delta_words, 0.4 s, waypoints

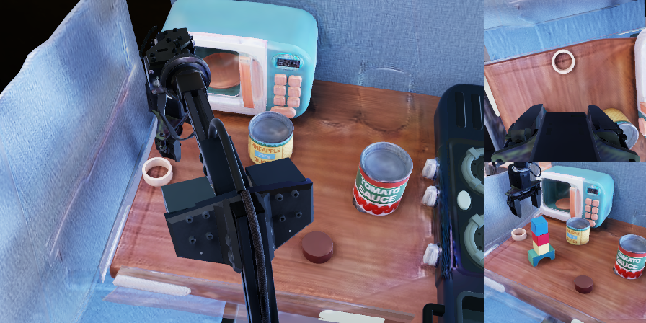R -79 615 501, -2 100 4, 39 -3 92, 55. Camera 730, 0 80 60, 100 0 0

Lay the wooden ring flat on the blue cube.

R left 42 down 67 away 17 tipnear 1 ccw 11 tipright 1 open 1
